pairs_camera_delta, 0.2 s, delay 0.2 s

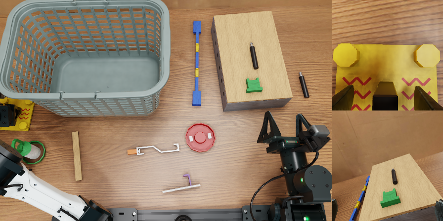R 302 17 718, -5 -93 36, 95 6 30, 94. L -518 -1 934, 7 -19 98, 100 5 -6, 57. Camera 895, -4 -34 -94

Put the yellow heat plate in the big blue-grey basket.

R: position x=+0 y=+0 z=+0 | L: position x=+1 y=+4 z=+1 rotation rx=-0.7 ry=+0.4 rz=-0.3 grip=-1
